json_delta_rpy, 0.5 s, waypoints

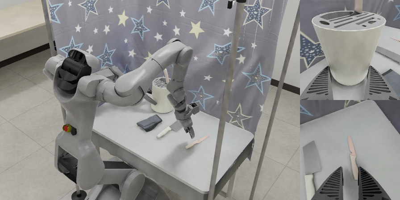R 530 -223 88, 36 -7 -93, -35 -94 -7, 46. L 691 176 80, 56 -56 -62, -71 -70 0, 112. Camera -765 -996 1345, 63 53 -56, 64 -77 0

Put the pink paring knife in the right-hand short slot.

{"right": {"position": {"x": -4.1, "y": -16.0, "z": -35.6}, "rotation": {"roll": -5.3, "pitch": -3.2, "yaw": 7.7}, "grip": 0.40}, "left": {"position": {"x": 0.3, "y": 0.2, "z": 0.1}, "rotation": {"roll": 0.0, "pitch": -0.1, "yaw": 0.0}}}
